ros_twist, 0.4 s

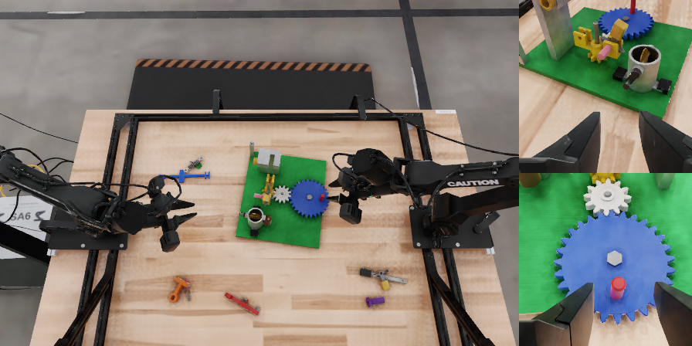R 75 -169 94, 16 66 -74, 97 -23 1, 35. L 7 202 145, 30 -83 -47, -95 -32 -5, 20. Camera -306 25 1042, 42 0 -91, 0 -100 -1

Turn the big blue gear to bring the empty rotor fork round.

right_twist: {linear: {x: -0.004, y: -0.010, z: -0.003}, angular: {x: -0.02, y: 0.04, z: -0.01}}
right_gripper: {position: 0.035}
left_twist: {linear: {x: -0.002, y: 0.008, z: 0.004}, angular: {x: -0.04, y: 0.04, z: 0.06}}
left_gripper: {position: 0.019}
